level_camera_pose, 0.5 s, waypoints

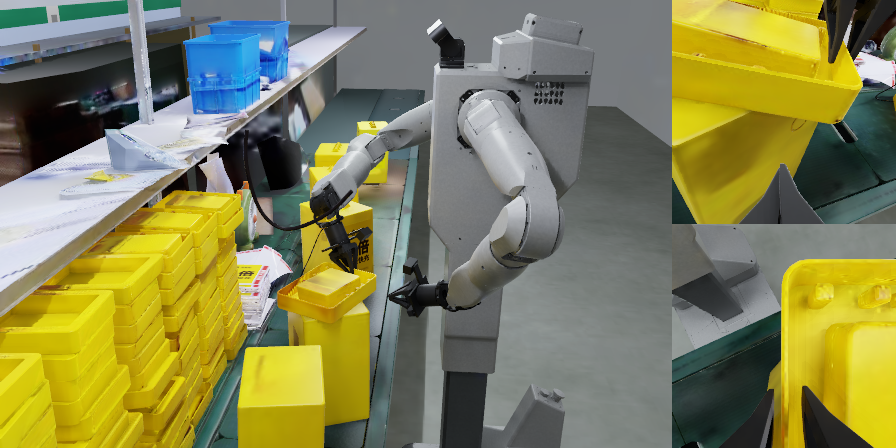R 46 788 1766, 39 87 -30, -55 -4 -83, 17. L 150 804 1633, -80 31 52, 49 -17 85, 0. Base. Camera 1153, 0 34 94, 100 0 0
R511697691539587470445496417017 L538701658420531552549483585000 B500500500

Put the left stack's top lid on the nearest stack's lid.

R507688695539587470445496417018 L538701658420530552549483585000 B500500501
